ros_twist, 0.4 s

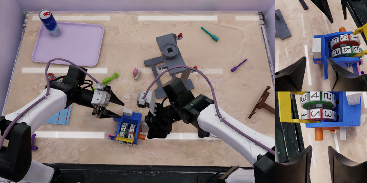R 177 -34 94, -16 74 -65, 90 -16 -41, 31. L 251 76 106, -16 -95 -28, -98 17 -2, 41. Camera 1 -10 907, 37 3 -93, 2 -100 -2

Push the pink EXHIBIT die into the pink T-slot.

right_twist: {linear: {x: 0.000, y: 0.000, z: 0.001}, angular: {x: 0.00, y: 0.00, z: 0.00}}
right_gripper: {position: 0.032}
left_twist: {linear: {x: 0.001, y: 0.002, z: 0.000}, angular: {x: 0.00, y: 0.01, z: 0.00}}
left_gripper: {position: 0.041}
